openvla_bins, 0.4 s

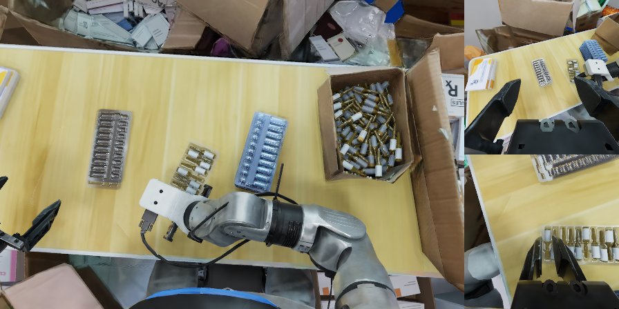R -110 94 725, -52 -4 85, 40 -89 21, 14. L -281 56 546, 35 -59 73, 91 39 -13, 82. Camera 753, 0 -22 -98

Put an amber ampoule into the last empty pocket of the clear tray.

142 126 112 128 119 121 45 128 128 128 128 128 128 255
